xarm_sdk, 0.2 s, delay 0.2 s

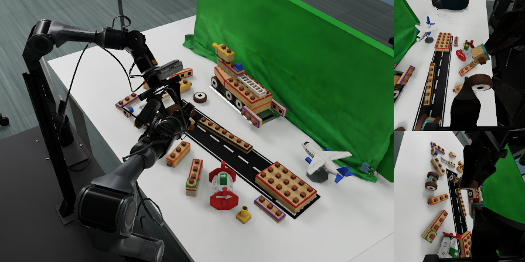R 257 -70 230, 62 59 -51, 66 -6 75, 13. L 274 11 214, 11 -70 -70, -98 -17 1, 50. Camera -192 -832 994, 41 62 -67, 84 -55 0
right.set_servo_cartesian([256.8, -70.2, 230.5, 124.4, -25.4, 117.1])
right.set_gripper_position(110)
left.set_servo_cartesian([274.4, 11.2, 214.4, 178.9, -45.4, -79.1])
left.set_gripper_position(430)

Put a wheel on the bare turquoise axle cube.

right.set_servo_cartesian([256.6, -70.2, 230.4, 124.4, -25.5, 117.0])
right.set_gripper_position(0)
left.set_servo_cartesian([268.4, -5.6, 229.3, 187.3, -47.4, -88.6])
left.set_gripper_position(78)
